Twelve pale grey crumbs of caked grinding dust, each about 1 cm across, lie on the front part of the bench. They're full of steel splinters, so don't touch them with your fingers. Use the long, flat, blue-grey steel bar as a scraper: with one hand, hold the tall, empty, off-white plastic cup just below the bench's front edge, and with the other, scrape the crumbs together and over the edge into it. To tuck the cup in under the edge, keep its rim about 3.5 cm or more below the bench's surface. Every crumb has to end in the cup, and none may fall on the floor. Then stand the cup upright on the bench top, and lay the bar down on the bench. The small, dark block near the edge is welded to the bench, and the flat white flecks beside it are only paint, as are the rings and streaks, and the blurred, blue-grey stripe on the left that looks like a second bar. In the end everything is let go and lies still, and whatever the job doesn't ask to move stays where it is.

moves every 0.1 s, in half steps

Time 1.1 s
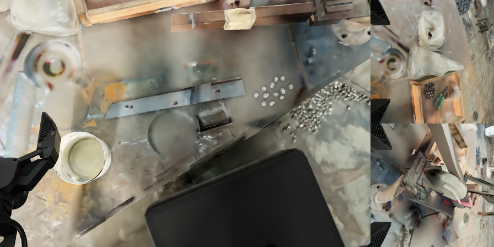C584 R600653302452557566580499560108e641612175 L435656271490558581599503510109e485645160

R495524491500494500493 L506506487
R489548482500488500493 L510512473502504500500
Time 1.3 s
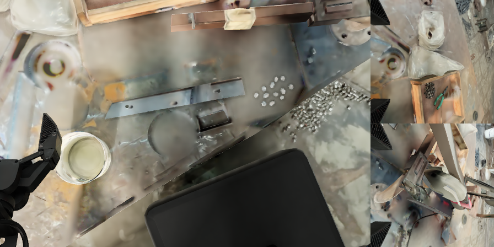C584 R599655302450556566578497562106e642611175 L436657270491557581600503509109e487645158

R482592463496482499481e543454507 L518524448502506498500
R475614454494476499484e557458523 L521534430502506498500
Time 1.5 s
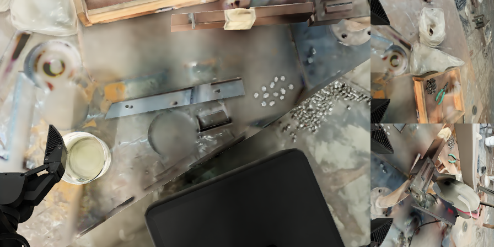C584 R597663299446556563574497567096e646608176 L438658265493556583600503506109e494642153

R471634441490470498474 L525542415502506498500e570434404
R466632444494470501481 L529546407500508498500e562418400
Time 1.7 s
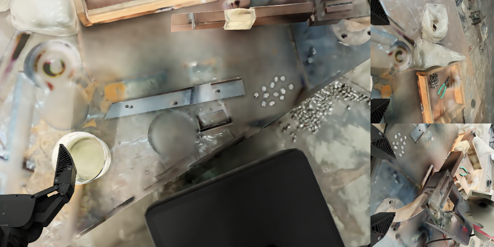C584 R595673295441557557568497573086e649606178 L441660260496553584600502504109e499638146

R449622452494466499476 L525558403498508498500
R432614455494462497484e530542567 L528562411501508496500
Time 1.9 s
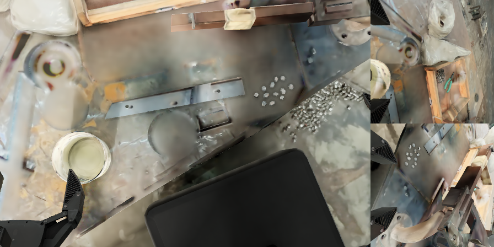C584 R589688289434559546556498583069e652610184 L444666249500553585600502499109e506629137

R406586465496458497483 L526574423503508496500e523432445
R392574469497456495490 L525582431502510498500e501444456
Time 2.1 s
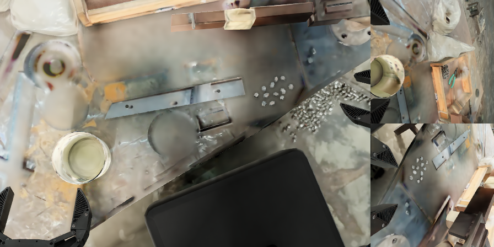C584 R580697285429561535543499590060e655615192 L446673243502551586600502496109e508623132

R374544480499454496492 L528594448503512496500
R366526487499454494500 L524600463503512496500
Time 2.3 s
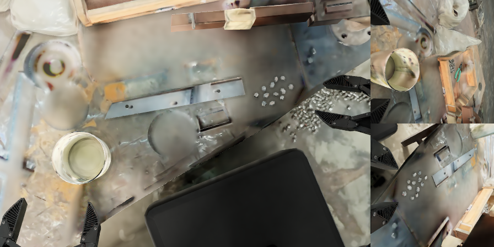C584 R568702282426563522529499596055e655621202 L449682238507550586600502491109e507621131

R361508495499456494500 L519596485505510497500e454510499
R359500498501458496500 L512588498505510497500e437512500
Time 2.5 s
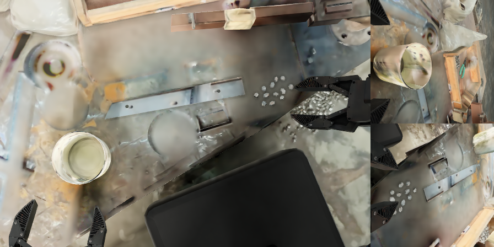C584 R555704281425566510514500599054e654627212 L450691237510548587599502488109e503623131

R378494501502464498500 L512572502502508498500
R402496503500472498500 L507554505502504498500
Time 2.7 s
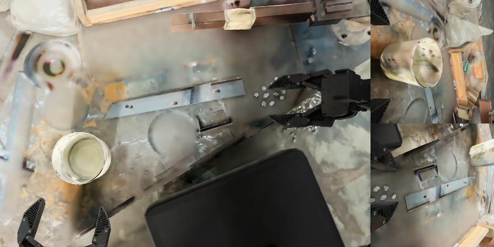C584 R544704281425566502502500600054e650633220 L451698237512547587599501486109e499624132

R447498504500484498500 L505526505e469502501
R477496505 L502508502e473492494
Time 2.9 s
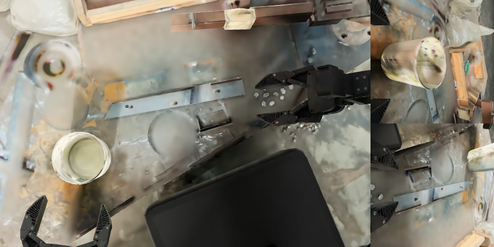C584 R539703281425567498497499600054e648635224 L451699238512546588599501486109e497625132

L505502497
L505504497
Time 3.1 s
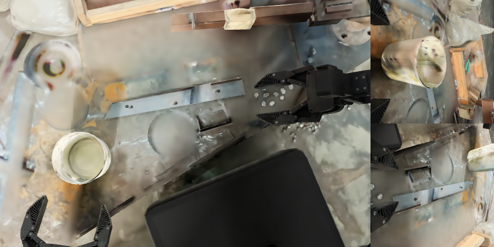C584 R539703281425567498497499600054e648635224 L451699237513547588599501485109e496624132

hold
hold
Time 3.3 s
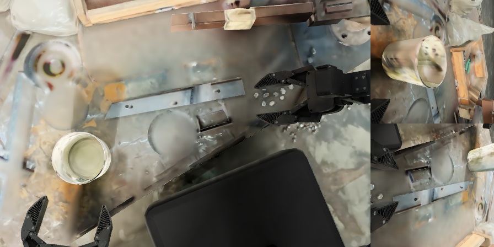C584 R539703281425567498497499600054e647636225 L452700237513547587599501485109e496624132

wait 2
R471502504500496500500 L504506527
R442504507500492500500 L506510554
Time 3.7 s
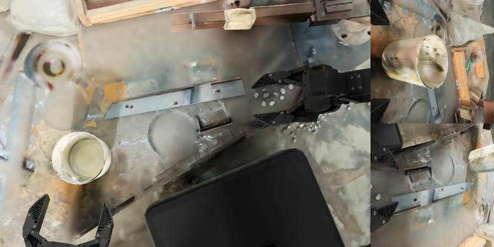C584 R536704281426567497495500600054e645637227 L452701240513547587599500486109e495625133

R403502513499488504500 L509510582e454522521
R382504518501484504500 L510510593e445524526
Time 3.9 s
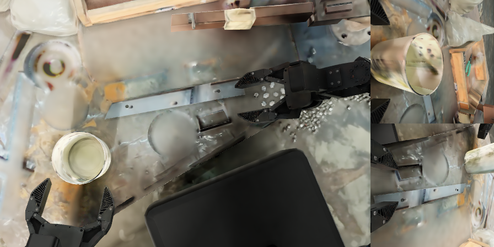C584 R530705282426567494492500600054e641640230 L452702246511547587599501487109e492627134

R371502520502484498500 L514506577
R373502521503486494500 L513498561
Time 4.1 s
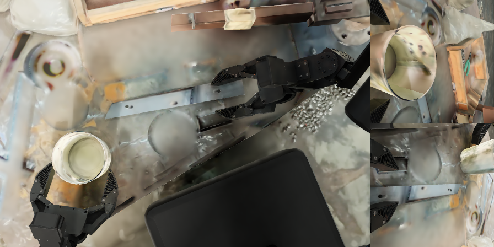C584 R518706284427568490487500599054e631645236 L454703253513547587599500485109e488629137

R396496516503490494500 L505496533500502500460
R423498512503494494500 L502496514500502500460e476496500
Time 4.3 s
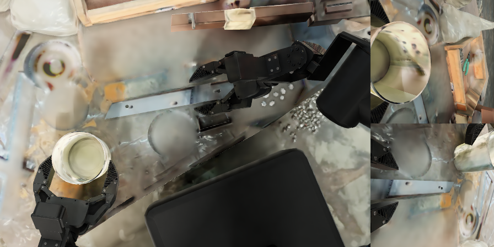C584 R507707285429570488483500599054e621647242 L454703257513547587599500485105e487631139

R461498506 L497498504500500500460e479492495
R484496501 L502500498500500502460
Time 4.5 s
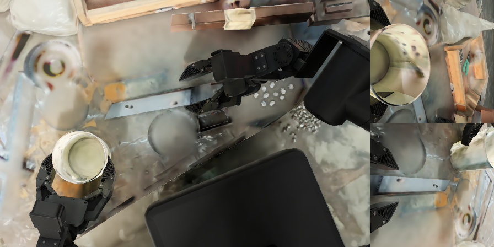C584 R502706286430570488482499598054e617648245 L454703257513547587599500485094e485630138

L502500500500500500460
L500500500500500500460
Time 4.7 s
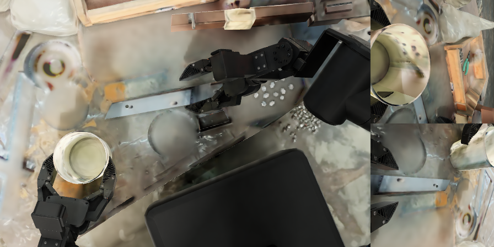C584 R502706286430571488482499598054e617648245 L454703257513547587599500485094e485630138

hold
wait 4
R500512500 L505478493
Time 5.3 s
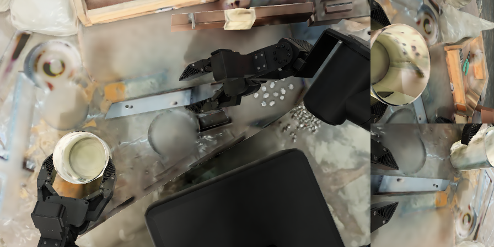C584 R502706286430571488482499598054e617648245 L454703257513547587599501485094e485630138

R500522500 L510456487
R500526500 L544454464500504500490
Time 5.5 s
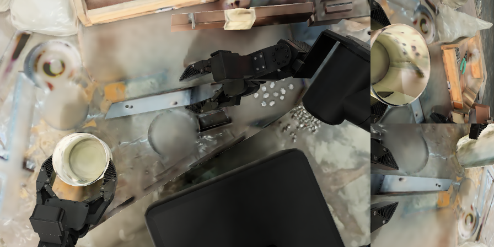C584 R502708286430571488482499598054e617648245 L455699256513547587599500485094e485628136

R498522498 L575466445500508500490
R498516498 L602490433500512500490e524436449
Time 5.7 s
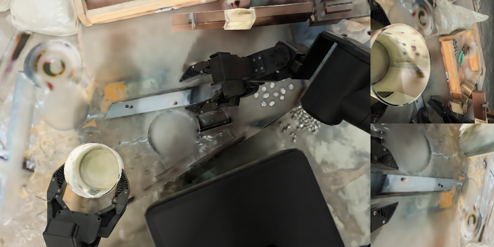C584 R502711286430571488482499598054e616648245 L464695250516547587598502482094e489621130

R498510498e502496512 L612504432500512500490e517438456
R500504500500498500460e506496513 L618510429498514498490
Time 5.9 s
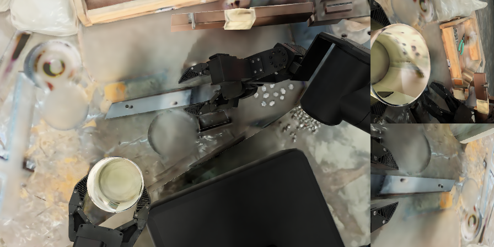C584 R502712286430570487482500598050e616648245 L475695244519547586597502477094e491615126

R504502503500498498460 L618508429497514495490
R502500502500500500460 L614508431498512498490
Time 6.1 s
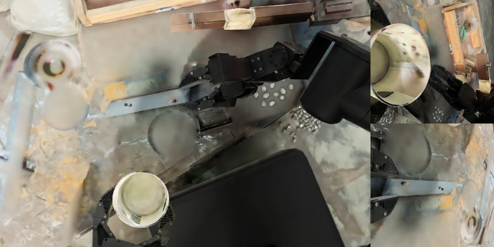C584 R502712286430570487481500598035e617648246 L483696239523547585596502473094e493612124

R502502502500502500465 L612506432498512498490e508452477
R502502502500502500465 L594508442498510498490e493460483
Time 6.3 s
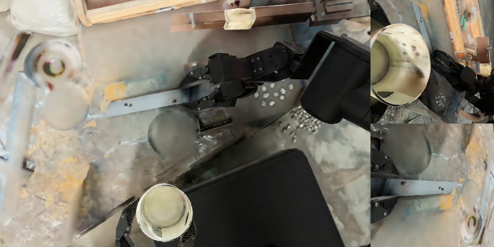C584 R502712286430570487481500598035e616648246 L496696231527547584595502469094e495606121

R502502502500500500465 L578506452498510498490
R502502502 L545502473
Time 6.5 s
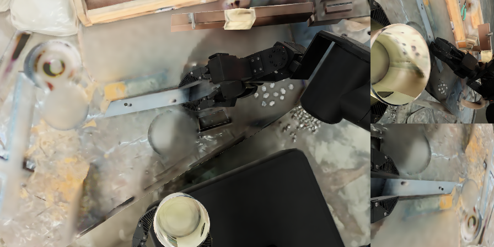C584 R502712286430570487481500598035e616648246 L503697227529547583594501466094e494604120

R502502502 L516500488
hold
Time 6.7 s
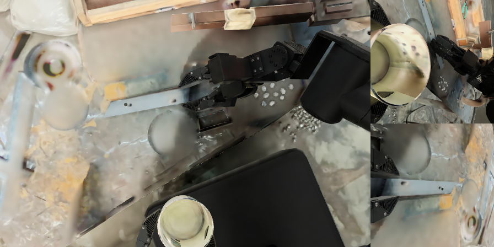C584 R502712286430570487481500598035e617648246 L504697226530547583594501466094e495604120

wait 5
R510482502 L511520506
R518462503500502500490 L521542511
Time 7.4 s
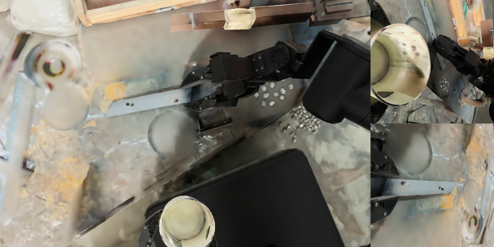C584 R503711286431571487481500598035e617648246 L504698226530547583594501466094e495604120

R554462506502510500490 L535572522500502500490
R584474509502518502490 L542592527e485582542
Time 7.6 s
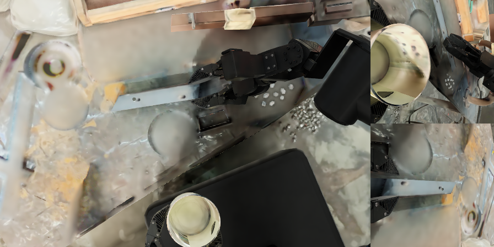C584 R510707287430571491486499599035e623647243 L508708228530548583594501466094e496612124

R612494507498524500490 L548602532502504498490e481590554
R618496506498526500490 L552604528502508498490
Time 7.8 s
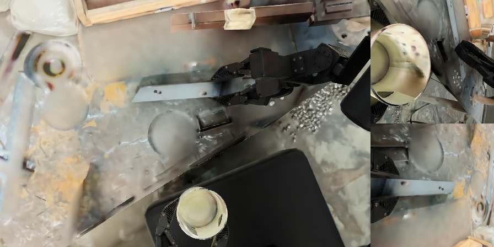C584 R521707288430571497495500600035e632644237 L513718230531547582593501464094e495621129

R618494506500524502490 L550606532
R618494508500524502490 L551606534500504500490
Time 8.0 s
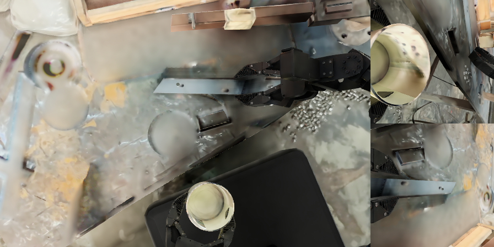C584 R530707289430571501502500600035e638642232 L517726232532547582593501463094e496627135

R619496513500522500490 L559594548e501580587
R617496516500520500490 L568580559e502572593
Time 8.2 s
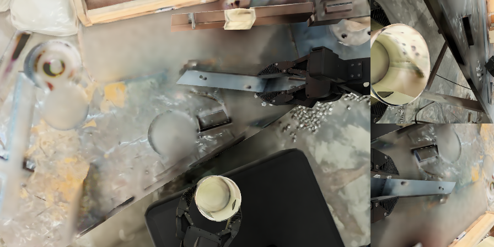C584 R542707291430571507510500599035e645638226 L522736236532548582593501463094e496635143

R618496524500518500490 L581548575502500498490
R617494530502516500490 L588524585
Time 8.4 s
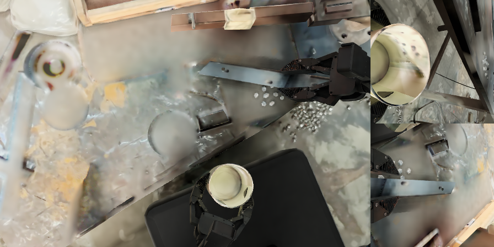C584 R556707294431571513518500598035e651632221 L532742244532547582593501463094e500642152

R616496534502514500490 L587504591500498500490
R614500534500512498490 L585496590500496500490e523522550
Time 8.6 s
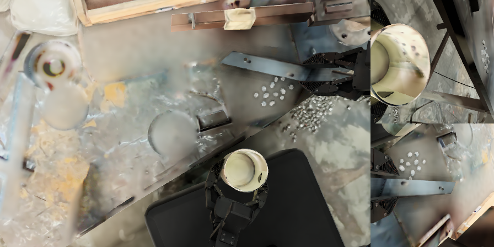C584 R568707297432571516523500597035e654629218 L541743253530548582594501465094e504644158

R591504528500510498490 L579488589e514522555
R569508525500508500490 L578488585502500500490
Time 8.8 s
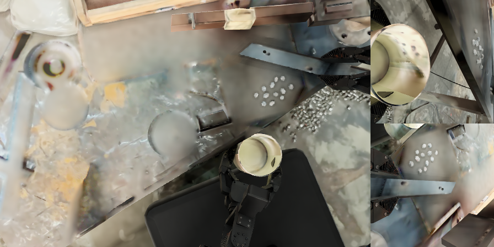C584 R576708300433572518526499597035e656627217 L548742261530548583594501466094e506646163

R533516511 L563490579502496500490
R511520506 L553490573502494498490e509518560
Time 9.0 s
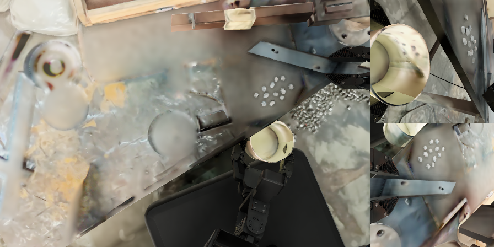C584 R580710301433572519527500596035e656626217 L553741267528547583595501467094e509647167

R494510501500498500490 L535496558e491518555
R492504501 L533494548502502502490
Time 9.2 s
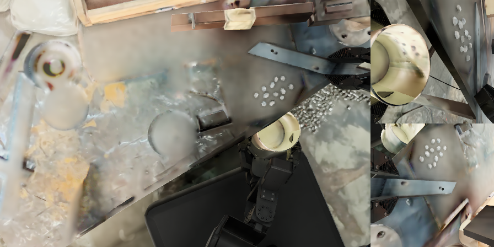C584 R580711301433572519527500596036e656627217 L557741274527547584595500470094e508649173

R494500501 L516498527
R494498501 L508498511
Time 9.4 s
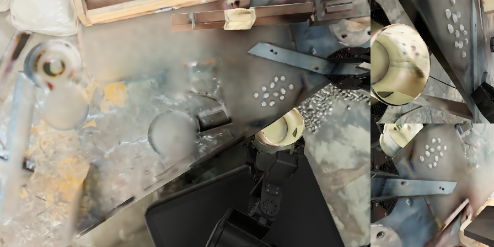C584 R580712301433572519527500596036e656627217 L559740276527547584595501469094e508650175

R494496501
R496496499
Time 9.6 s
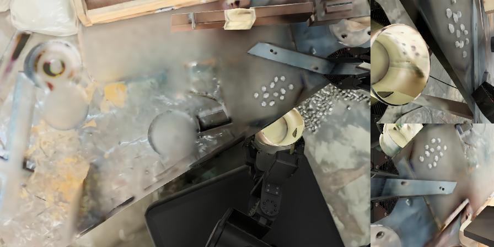C584 R579711301433572518527500596036e656627217 L559741276527547584595501469094e508650175

R496496499
R496496499
R496496499
R496498499
R496498499
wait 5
R494498487500500498490
R490498474501500496490
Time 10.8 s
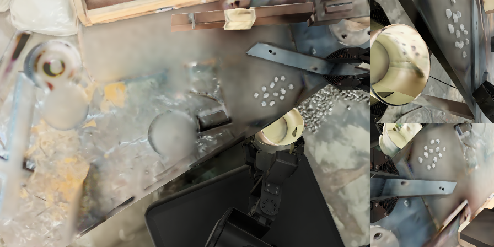C584 R578711300434573519527499596036e656627216 L559741276527547584595501469094e508650176

R488500458
R492502450496502497490 Le474506510
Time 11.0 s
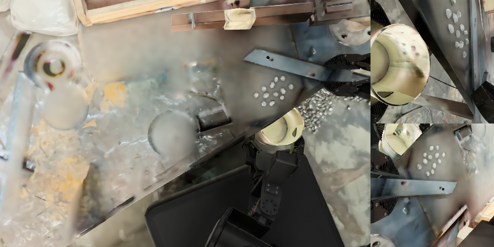C584 R577711297434573519526499596036e656626215 L559741276527547584595501469094e508650176

R494504448 Le468508513
R496502449 L506496503
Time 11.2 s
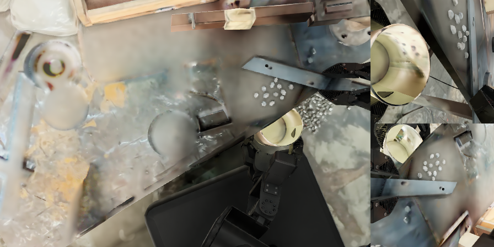C584 R576711291435574519527499596036e656624211 L559741276527547584595502469094e505650177

R498504447 L504496503
R498504447498500498490
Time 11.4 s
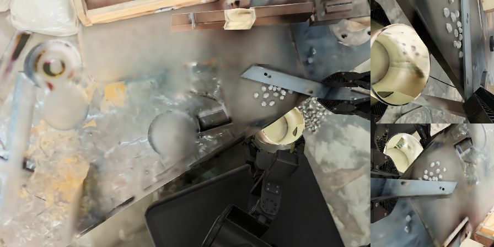C584 R576710287435574519527499596036e657623208 L559740277527547584595501469094e505651177

R498504449 L497502495e474506512
R498506449 Le469506515
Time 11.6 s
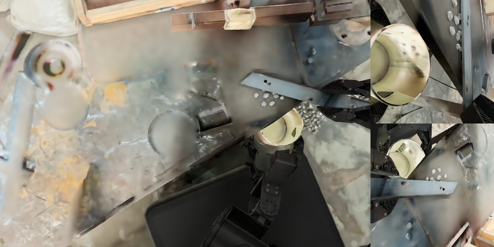C584 R575710283435574519527499596036e657621205 L559741276526547584595501470094e503651178

R498506451
R499506455
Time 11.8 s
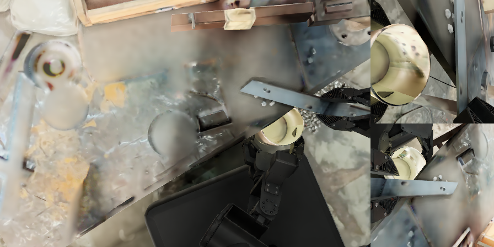C584 R575711279436574519527499596036e657620203 L559740276527547584595501469094e502651178

R498504459 L491502495
R498504461498500498490 L481502489
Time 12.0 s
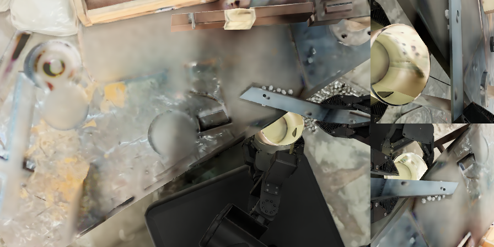C584 R575711276436574519527499596036e657619201 L559740276527547584595501469094e501651178

R498504461 L469504481e456502495
R498504461 L466504474e451500492
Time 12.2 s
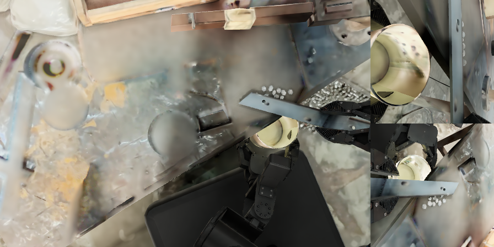C584 R574711272436575519527499596036e657617199 L555741274526547584595501470094e497651177

R498504461 L466500474
R498502461 L465498476
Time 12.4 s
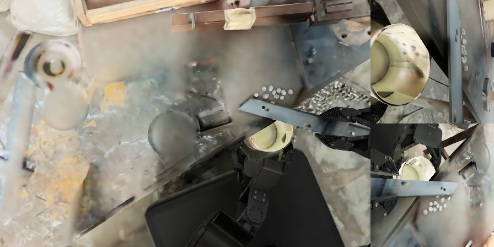C584 R574711269436575519527499596036e657615197 L552740272527546584595502469094e494651176

R498502461 L462502472
R498502463498500498490 L460504471
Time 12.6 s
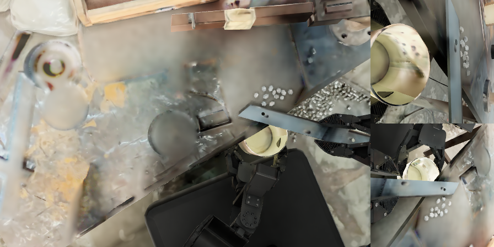C584 R574711266436575518527499596036e657614195 L549740270527546584595502468094e491650174

R498502463 L459504475
R498502463 L459504475
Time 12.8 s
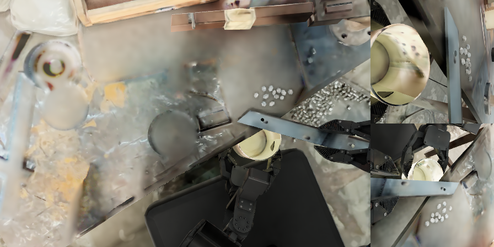C584 R573711262437575518526499596036e657613193 L545740268527546584595502468094e488650172

R498502463 L467504479
R496502463 L473504482
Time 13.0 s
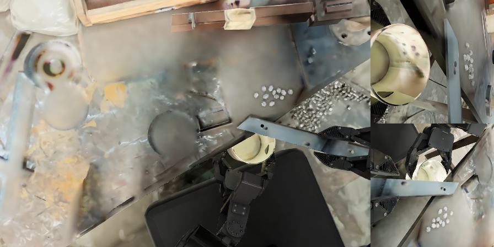C584 R573711259437575518526499596036e657611192 L542740266527546584595502468094e486649171

R495500465 L485502490
R497502465498502498490 L491502495
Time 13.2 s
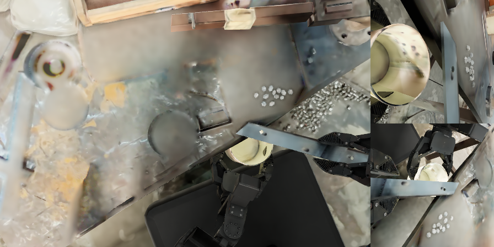C584 R573711257437575518526499596036e657610191 L541740265527547584595502468094e486649170

R499502478 L494502497
R500502488 L495504495e487500508
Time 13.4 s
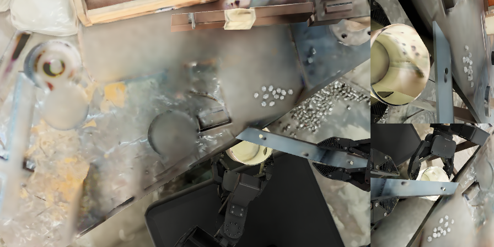C584 R572711254438576518527499596036e657609189 L541740266527546584595501469094e485649170

L495506495e487500508
L497504495
